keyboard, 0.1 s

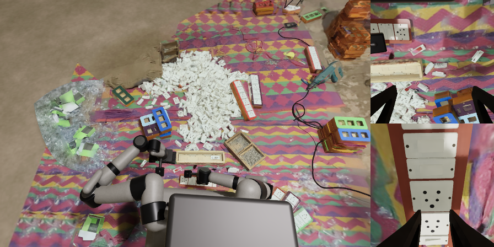R 105 1380 403, 0 100 2, 8 -2 100, 32. L -112 1157 438, 1 100 1, -100 1 8, 89. Camera 1434, 0 86 50, 100 0 0

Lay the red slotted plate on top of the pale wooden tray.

R> z4
